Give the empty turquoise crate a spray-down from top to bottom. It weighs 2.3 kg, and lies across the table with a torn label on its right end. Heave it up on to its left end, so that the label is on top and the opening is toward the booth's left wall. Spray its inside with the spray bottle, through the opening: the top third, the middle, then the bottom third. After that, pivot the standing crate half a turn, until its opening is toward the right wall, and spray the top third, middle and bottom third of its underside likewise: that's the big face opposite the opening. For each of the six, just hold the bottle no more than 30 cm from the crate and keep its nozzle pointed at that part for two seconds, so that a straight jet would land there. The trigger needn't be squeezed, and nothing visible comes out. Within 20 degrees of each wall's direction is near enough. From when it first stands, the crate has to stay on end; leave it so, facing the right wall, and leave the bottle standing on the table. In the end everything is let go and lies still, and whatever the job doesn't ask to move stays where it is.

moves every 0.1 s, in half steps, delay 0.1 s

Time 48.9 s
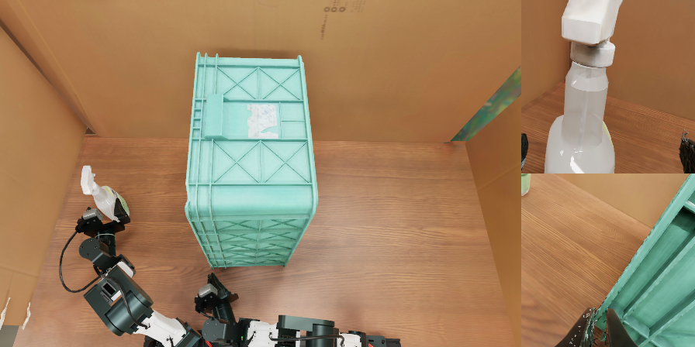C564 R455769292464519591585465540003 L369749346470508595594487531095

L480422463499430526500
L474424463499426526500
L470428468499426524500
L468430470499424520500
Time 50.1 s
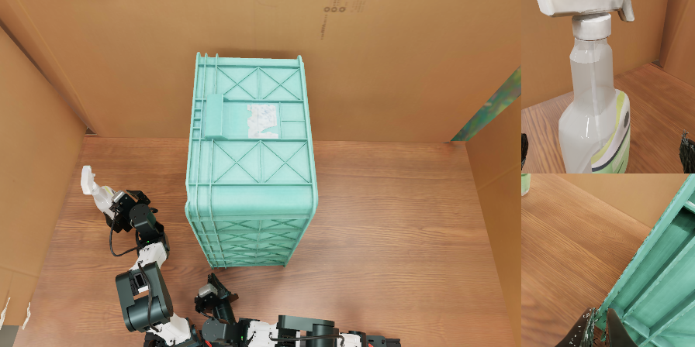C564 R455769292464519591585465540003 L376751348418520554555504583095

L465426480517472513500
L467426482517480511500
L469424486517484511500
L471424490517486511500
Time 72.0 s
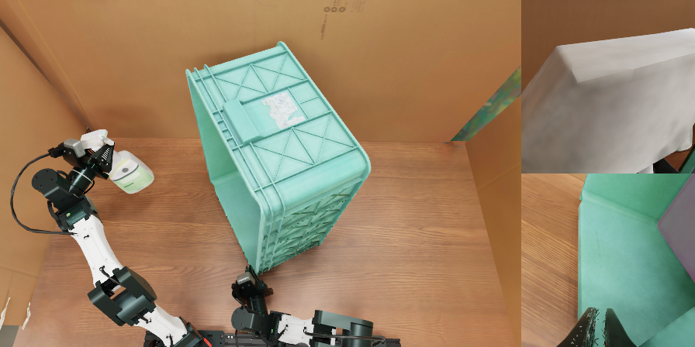C564 R486769298479527594589466530002 L389694371539502592590478462040

R589498509499500490500
R593500511499500488500
R599500509497496488500
R591502511499500488500
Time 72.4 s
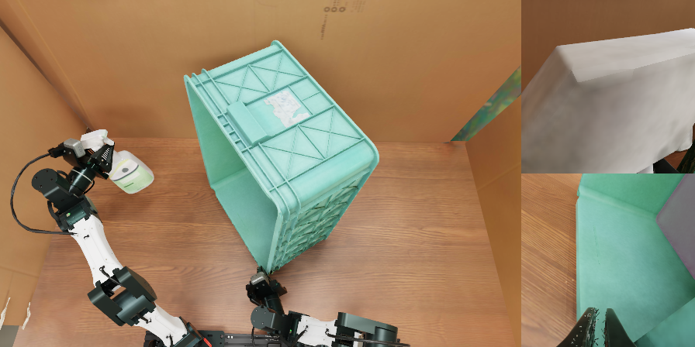C564 R497769297471531591586468539002 L389694371539502592590478462040

R595504515497498486500
R595510513495492486500
R587510513497498488500
R587512515497500486500
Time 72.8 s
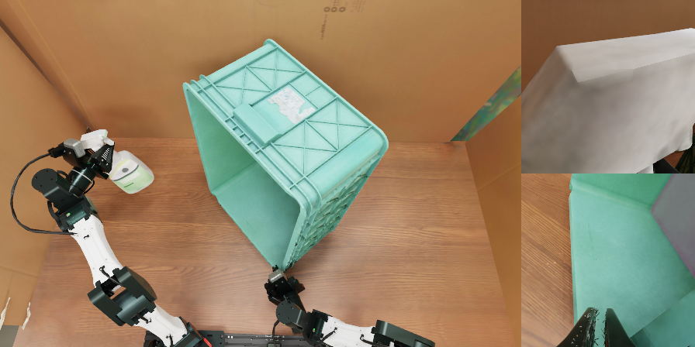C564 R509768299466533588584469544002 L389694371539502592590478462040

R589512515495496486500
R607512520493498486500
R605512522495496486500
R591510523495494486500
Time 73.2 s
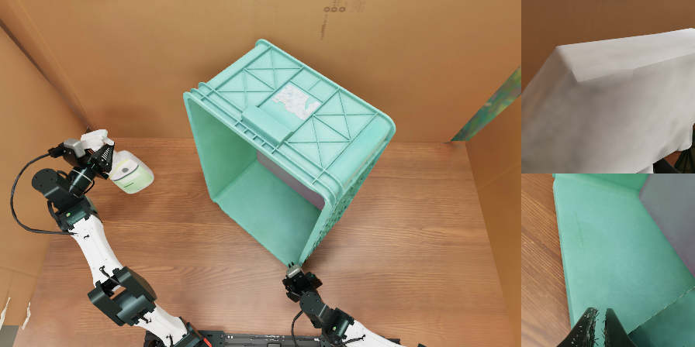C564 R522768301463538585581469549002 L389694371539502592590478462040

R581510522495490486500
R569508520495486488500
R561506519497484490500
R561504521497484488500
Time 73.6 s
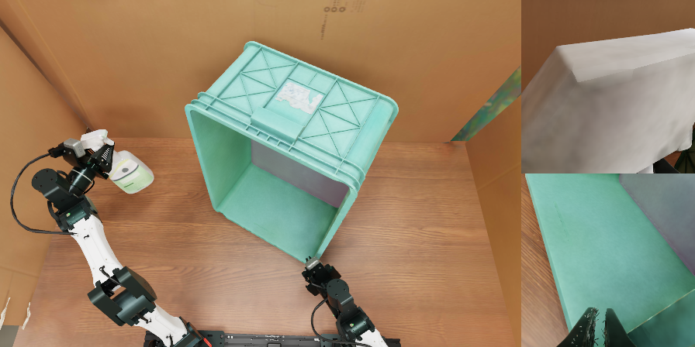C564 R536769306460543581578470555002 L389694371539502592590478462040

R561500525499484488500
R568496536501484488500
R574496542503484490500
R579494550505484490500
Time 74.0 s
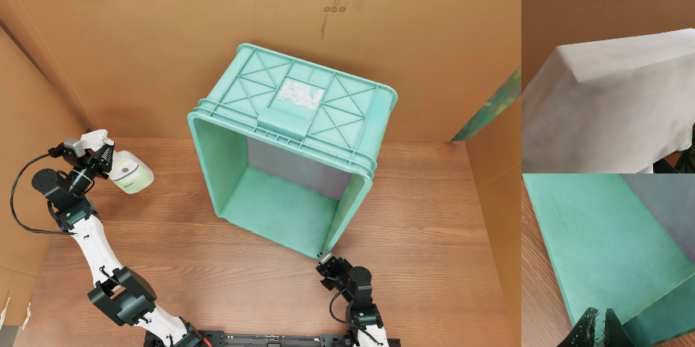C564 R545770310455546576574471561002 L389694371539502592590478462040

R577488554509482489500
R554482545511484489500
R559480553513486487500
R563480559513486487500
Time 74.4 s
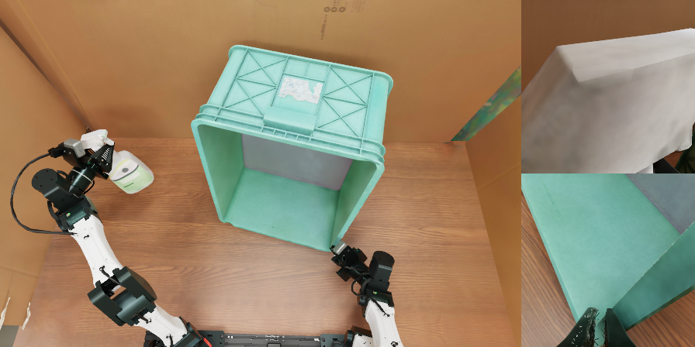C564 R553772314447548570568475569002 L389694371539502592590478462040

R561476559515492487500
R557476555515494485500
R547478548513492487500
R529480510512494491500
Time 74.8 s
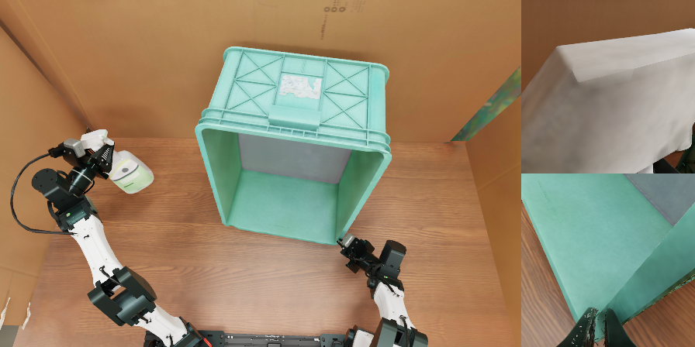C564 R560772321443548567564474572002 L389694371539502592590478462040

R510482471512496495500
R493484440508494500500
R458484434506498506500
R433482444509502512500
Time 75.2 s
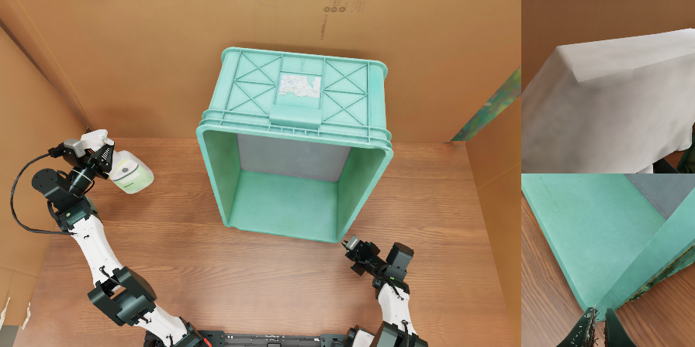C564 R560770314446546570563467570002 L389694371539502592590478462040

R432480456507506516500
R429484478499514520540
R426486498495522522540
R438492505491526523536
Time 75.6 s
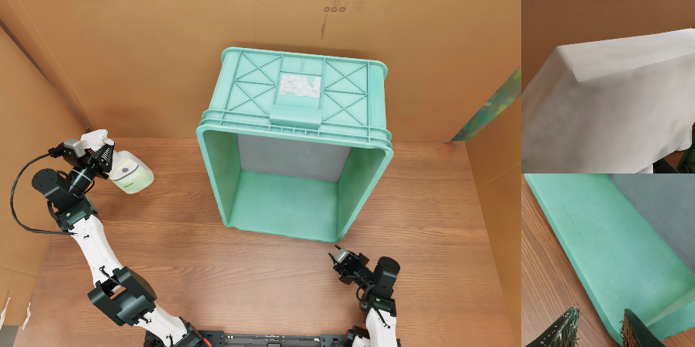C564 R548764311444537574564462567042 L389694371539502592590478462040

R447498511487534525519
R447496517491540523509
R461498516493536518500
R467498520493542518500
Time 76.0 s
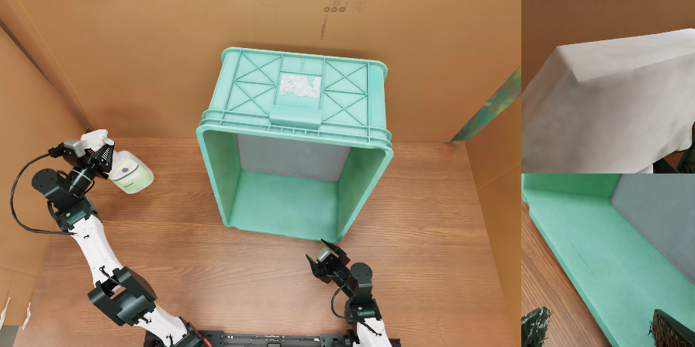C564 R534761312447532578572468562060 L389694371539502592590478462040

R461494524495542516500
R461496522495540514500
R464486530499544514500
R456464538507544518500
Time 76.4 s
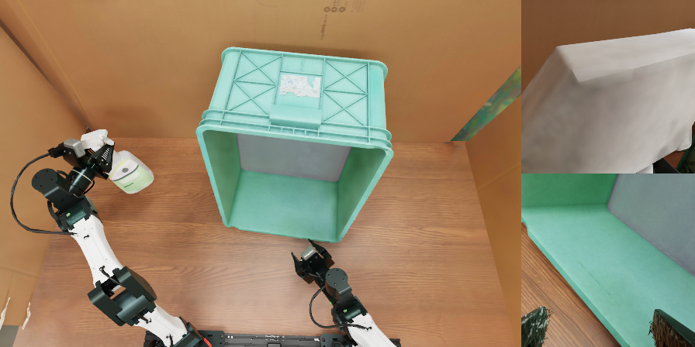C564 R524763313455532584580473553060 L389694371539502592590478462040

R448454539511544519500
R448456537509544518500
R446458535509544518500
R446456533511542519500
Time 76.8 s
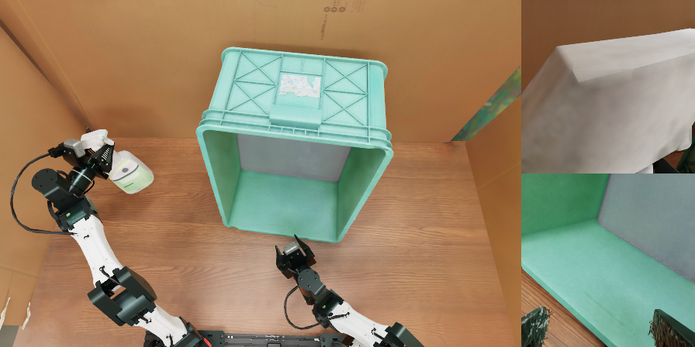C564 R511758318467526591589476539060 L389694371539502592590478462040

R444456531513542519500
R441458529511540519500
R439460527511538519500
R439460525511538519500
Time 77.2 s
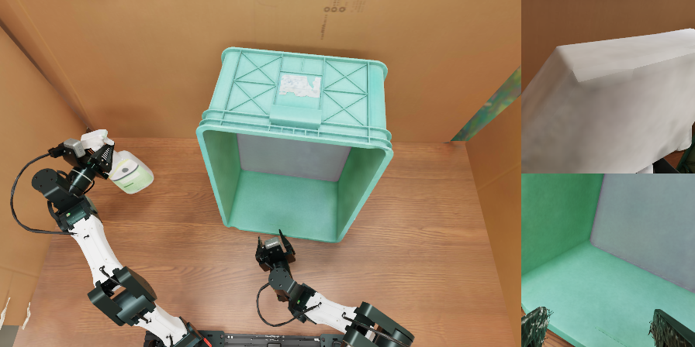C564 R498753322480519596595480523060 L389694371539502592590478462040

R437462521511536519500
R437464519511534517500
R435466520509534518500
R435468520509534516500
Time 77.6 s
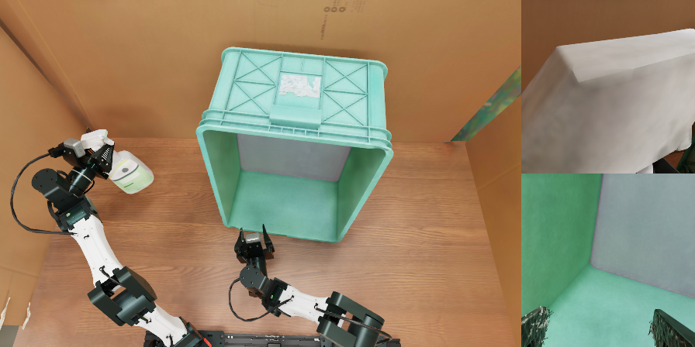C564 R483747326496512599599487506060 L389694371539502592590478462040

R439470515509532516500
R460476508509524514500
R468482506507520512500
R470484508507518510500
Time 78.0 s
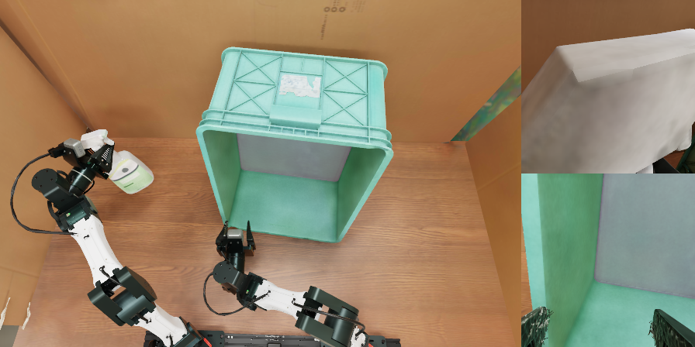C564 R476744328506509599600492495060 L389694371539502592590478462040

R466484506505516510500
R470488504504514508500
R476490501504510508500
R478492501502508506500
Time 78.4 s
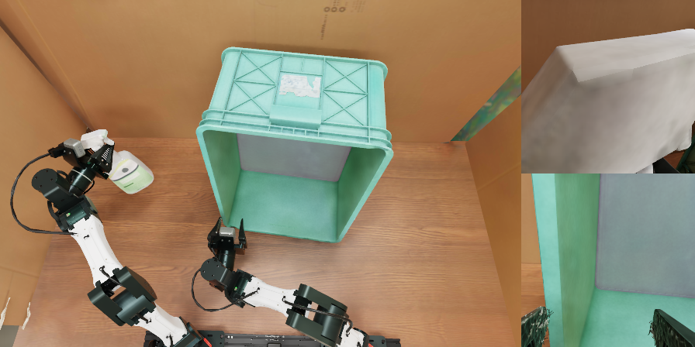C564 R471742330512507599599495488060 L389694371539502592590478462040

R480494501502508506500
R478492501502506506500
R478494499502506506500
R478496499502506504500
